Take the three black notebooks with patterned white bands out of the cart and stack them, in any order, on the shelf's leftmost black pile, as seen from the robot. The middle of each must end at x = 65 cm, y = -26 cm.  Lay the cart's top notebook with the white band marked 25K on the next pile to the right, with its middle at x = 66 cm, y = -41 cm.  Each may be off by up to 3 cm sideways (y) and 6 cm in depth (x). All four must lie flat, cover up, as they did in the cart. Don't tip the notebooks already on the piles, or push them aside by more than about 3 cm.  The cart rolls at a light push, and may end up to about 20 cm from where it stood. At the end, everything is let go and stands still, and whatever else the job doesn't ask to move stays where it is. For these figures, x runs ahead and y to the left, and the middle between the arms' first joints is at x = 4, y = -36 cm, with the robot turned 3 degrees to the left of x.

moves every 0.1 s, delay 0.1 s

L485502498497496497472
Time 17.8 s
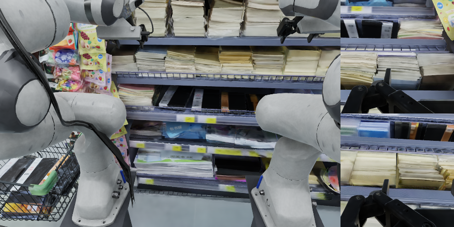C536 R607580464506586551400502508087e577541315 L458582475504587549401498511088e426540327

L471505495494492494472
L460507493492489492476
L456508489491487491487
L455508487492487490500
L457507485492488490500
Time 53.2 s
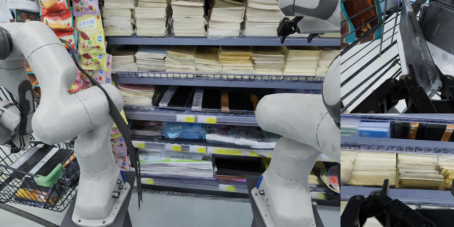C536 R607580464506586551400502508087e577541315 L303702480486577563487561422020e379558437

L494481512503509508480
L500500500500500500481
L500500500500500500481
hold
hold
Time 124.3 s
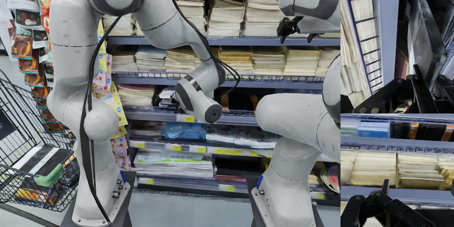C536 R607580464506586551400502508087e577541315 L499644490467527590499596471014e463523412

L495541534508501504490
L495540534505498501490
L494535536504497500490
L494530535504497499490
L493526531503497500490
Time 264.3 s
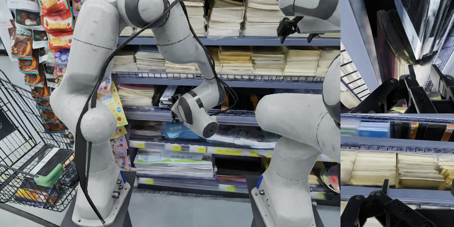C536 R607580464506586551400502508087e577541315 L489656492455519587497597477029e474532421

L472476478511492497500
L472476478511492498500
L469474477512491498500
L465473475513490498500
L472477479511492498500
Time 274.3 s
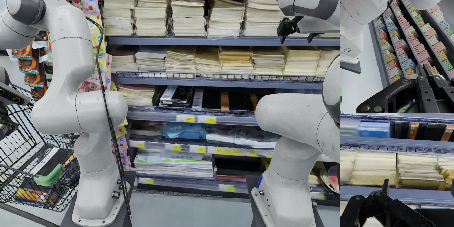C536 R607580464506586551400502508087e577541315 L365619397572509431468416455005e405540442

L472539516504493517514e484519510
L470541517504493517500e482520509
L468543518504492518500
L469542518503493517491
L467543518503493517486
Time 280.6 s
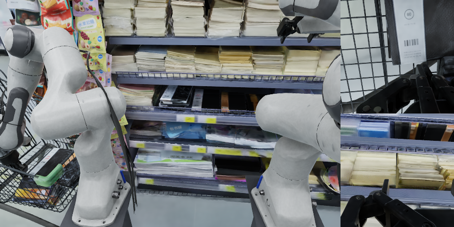C536 R607580464506586551400502508087e577541315 L317719436513599501591488460005e386568450

L484509495
L491511496
L496511502
L499508507502500498496
L501507512503500497514
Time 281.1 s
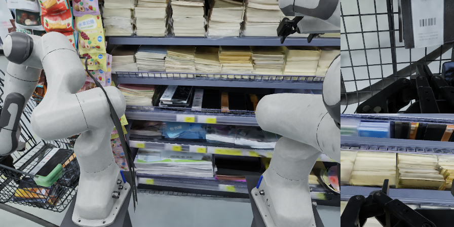C536 R607580464506586551400502508087e577541315 L312723430512599498591488461003e383573450

L503506514504500497500
L503505515505500497500
L504503518505499497491
L505501521505499498486
L504499520505499498489
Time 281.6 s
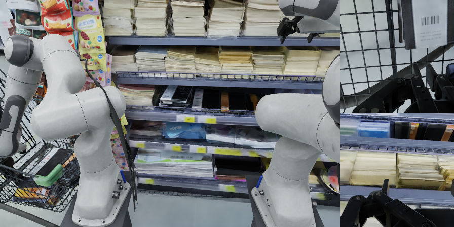C536 R607580464506586551400502508087e577541315 L312725431513599497591487460005e383576450

L504498519505499498500
L503498517505499498500
L503498516505499498500
L503498515505499498496
L503498515505499498514
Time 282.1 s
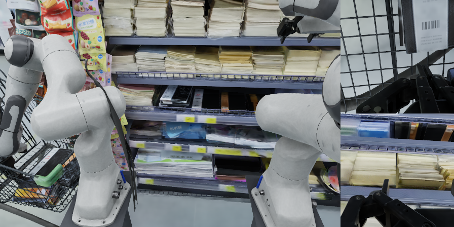C536 R607580464506586551400502508087e577541315 L313725432513599497591487460003e383576450

L503497514504498498500
L503497510504499498500
L503497507503499498491
L502497503502499499486
L502496502501500499489
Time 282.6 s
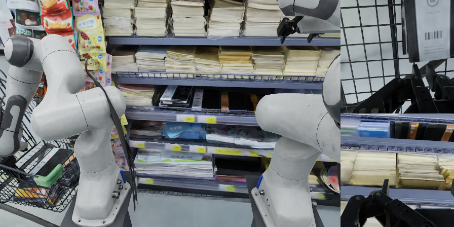C536 R607580464506586551400502508087e577541315 L313726435514599501591487461005e383576450

L502497501
L502497501
L502498499
L502499498
L502499498
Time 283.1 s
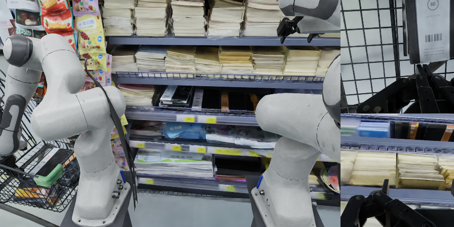C536 R607580464506586551400502508087e577541315 L313725436514599502591487461005e383575450

L502500498
L502500498
L502499498
L501499499
hold
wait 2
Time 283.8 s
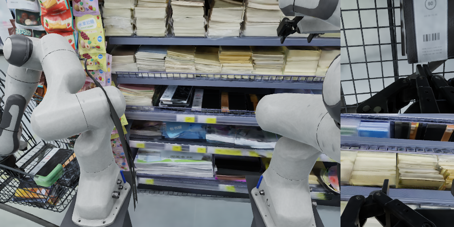C536 R607580464506586551400502508087e577541315 L313725435515599501591487461005e383575450

hold
hold
L503500508
L506500517
L506500521500501500496
L505500521500501500514
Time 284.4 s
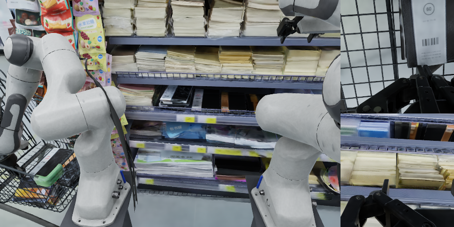C536 R607580464506586551400502508087e577541315 L315725439515599501590487458003e384574450

L504500520500501500500
L503500520
L502502521500500500491
L501503521500500501486
L501505520500501501489
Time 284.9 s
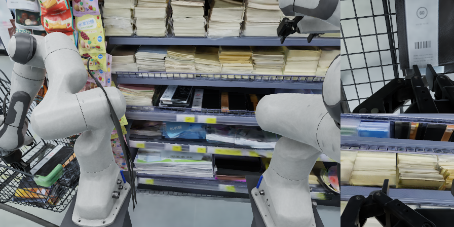C536 R607580464506586551400502508087e577541315 L317724445515599502588487455005e386574452

L501506518500502500500
L500506517500505500500
L500506516500508500500
L499506511501507500496
L497505505501505500514
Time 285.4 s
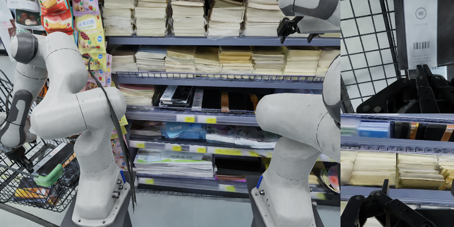C536 R607580464506586551400502508087e577541315 L318724449515599501585487449003e387574453

L498504499
L499503494
L507502491500500500491
L514500488500499501486
L520498488501499501495
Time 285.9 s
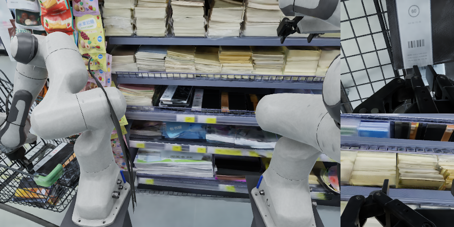C536 R607580464506586551400502508087e577541315 L320725447517599500583486446005e388573453

L523496489501499502505e505482497
L517496493501499502505
L516497494501499502516
L513498494501498503516
L509499494501498503513
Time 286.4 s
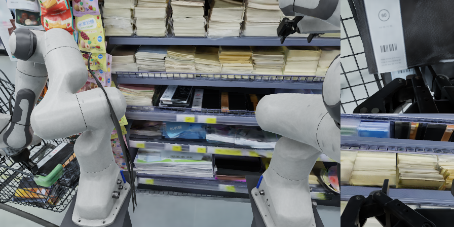C536 R607580464506586551400502508087e577541315 L328724444518598500583485446023e389569452

L508501495501498503523
L506502497500499503520
L504503498500499503517
L502502502500498503521
L502501506500496503513
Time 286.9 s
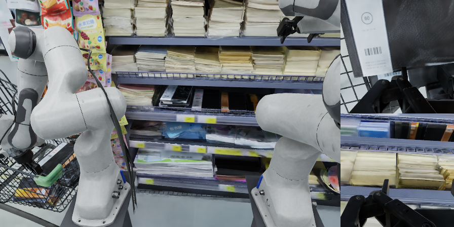C536 R607580464506586551400502508087e577541315 L331725442517598500583485446049e390568452

L502500509501497503511
L501498513501499503500
L500498513501499503500
L500498514
L500498514
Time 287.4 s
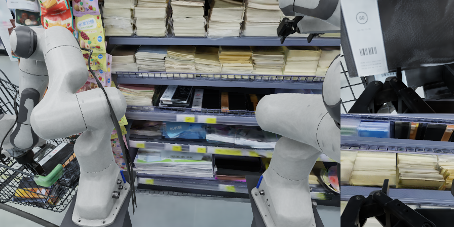C536 R607580464506586551400502508087e577541315 L332725442516599499583486446061e390568452

L500498514502498501500
L500498514502498501500
L500498514502498501500
L500498514502498501500
L500498513
L500498513
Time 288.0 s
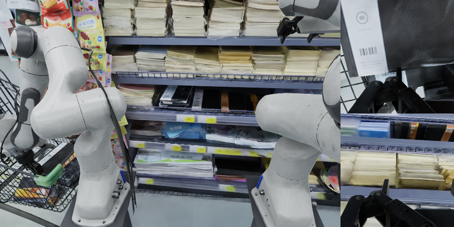C536 R607580464506586551400502508087e577541315 L332725442516599499583486446061e391567452

L500498513
L500498513
L500498513
L500498513
L500498513
L500498513
L500498513
L500498513
L502495512503505500500
L503492511504512500500
L503490513505511501494
L504488515506508502494
L505487519507504505493
L507488522508503506500
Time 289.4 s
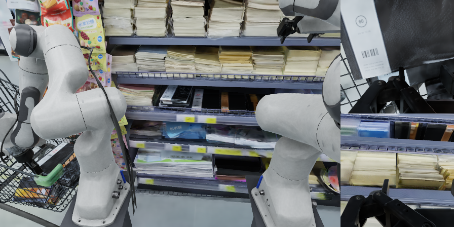C536 R607580464506586551400502508087e577541315 L331722442512599500578490439054e391565452

L510489525508502508500
L512490528509502508500
L511490529510502508495
L511490529511502508495
L510490530512502508494
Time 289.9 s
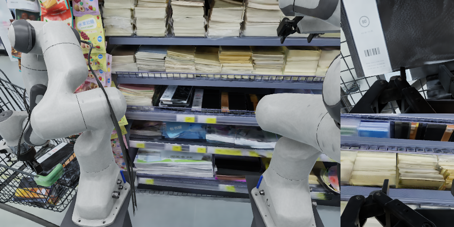C536 R607580464506586551400502508087e577541315 L330719443497600504579505438047e392561450

L511490529512503507500
L510490529512503507495
L510491529512504507500
L510492530512502507495
L511493529512500507500
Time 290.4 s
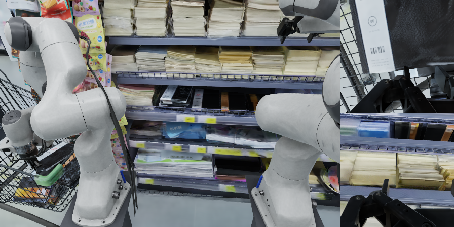C536 R607580464506586551400502508087e577541315 L329715444484598513578521440041e393557449

L512493529513493504500
L514493528514487501500
L512494525517484497500
L509494522519482495500
L501492517519481491520
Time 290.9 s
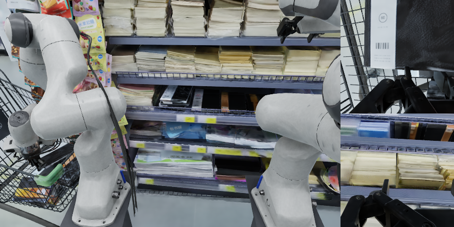C536 R607580464506586551400502508087e577541315 L331712445476595519586530458038e393554447

L493490512518480489520
L488490512521480490530
L487492512524481491521
L491494513521491496517
L494495514517500500507
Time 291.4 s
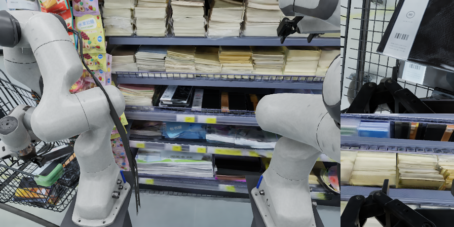C536 R607580464506586551400502508087e577541315 L326709449479591536595529485073e388550440

L498493516512510504505
L500491516508517507500
L500488515506521510500
L500486513504523511500
L501485511503525512500
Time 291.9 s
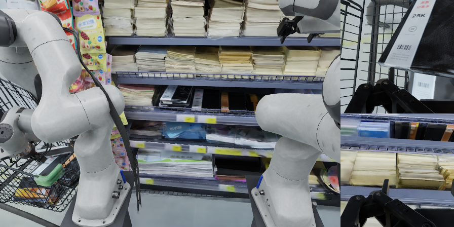C536 R607580464506586551400502508087e577541315 L326705456480584550588538471078e387547437

L502485510502525512500
L504486508501525512500
L505488506501525513500
L506489505501525514494
L506489503501524514494
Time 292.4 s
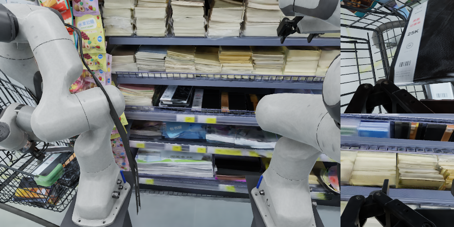C536 R607580464506586551400502508087e577541315 L328700463484580557567551447076e390544436

L507489502501524515490
L507489501501523515494
L507490500500523516489
L507490499500523516493
L507491498500522517487e504493496
